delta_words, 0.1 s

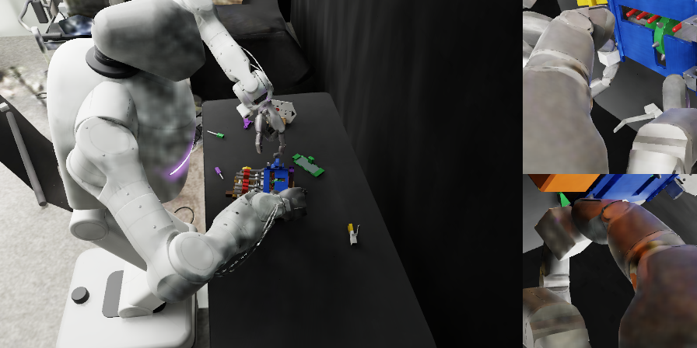R 90 934 783, 1 76 64, -100 -5 8, 12, tips -41 -85 193, -41 -105 195, -24 -78 97, -5 -82 91, 16 -87 80. L 19 879 930, -28 69 -67, 83 52 19, 48, tips -50 67 199, -48 124 199, -25 77 99, -5 79 94, 14 83 85. Camera 1058, 0 73 69, 100 0 0

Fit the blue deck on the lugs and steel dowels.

R right 0 tipaway 0 open 10t500500500i500500500l500500500 L open 1t500500500i500499500
